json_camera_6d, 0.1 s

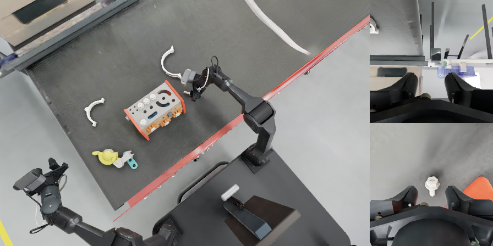R 50 -167 1026, -28 17 94, -36 89 -27, 43. L -554 173 790, -56 -53 63, -76 63 -15, 39. Camera 1021, 1 -23 -97
{"right": {"position": [0.050, -0.167, 1.026], "rotation": [0.890, 0.415, 0.189, -0.360, 0.894, -0.268], "gripper": 0.043}, "left": {"position": [-0.554, 0.173, 0.790], "rotation": [0.312, 0.569, 0.761, -0.765, 0.625, -0.154], "gripper": 0.039}}

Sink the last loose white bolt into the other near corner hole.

{"right": {"position": [0.046, -0.165, 1.040], "rotation": [0.890, 0.415, 0.189, -0.359, 0.894, -0.269], "gripper": 0.044}, "left": {"position": [-0.554, 0.173, 0.790], "rotation": [0.310, 0.570, 0.761, -0.766, 0.624, -0.156], "gripper": 0.039}}
